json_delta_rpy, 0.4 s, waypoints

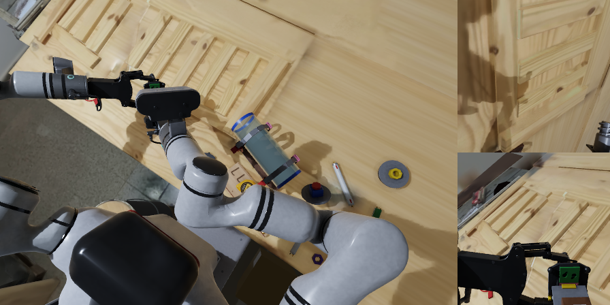R 287 199 246, 26 72 -65, 69 -60 -40, 30. L 319 296 207, 59 -59 -55, 73 10 68, 64. Camera 228 -95 763, 11 19 -97, 54 -84 -10

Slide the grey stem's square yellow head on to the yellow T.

{"right": {"position": {"x": 0.5, "y": 0.2, "z": 0.5}, "grip": 0.00}, "left": {"position": {"x": 6.2, "y": -7.3, "z": -5.1}, "rotation": {"roll": -0.2, "pitch": -0.2, "yaw": -0.1}, "grip": 0.99}}
